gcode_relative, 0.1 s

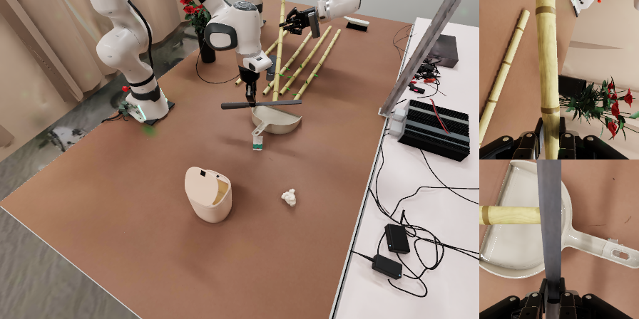R 471 -396 142, 12 0 -99, 36 -93 5, 17. L 375 101 225, -87 -31 -37, -29 -27 92, 21. Camera 817 -1084 770, -32 52 -79, 87 49 -3

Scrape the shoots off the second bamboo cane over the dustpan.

T1 G91 G1 X4.8 Y-12.2 Z-3.2 A0.0 B0.0 C0.0 S0.4
T2 G91 G1 X0.3 Y-0.1 Z0.2 A0.0 B0.0 C0.0 S0.3
